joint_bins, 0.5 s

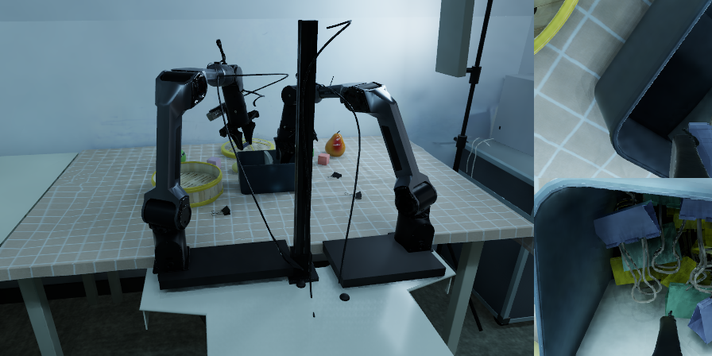R joints 31 122 -103 4 66 116, 384 -36 91, 12 15 -98, -99 -9 -13, 41. L joints -28 106 -92 -5 67 -62, 367 90 160, 18 -17 -97, 56 -79 24, 31. Camera -801 186 565, 90 -13 -41, -14 -99 0

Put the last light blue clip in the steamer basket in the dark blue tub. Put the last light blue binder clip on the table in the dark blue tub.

114 88 153 130 139 114 155 105 157 87 128 126 36 52
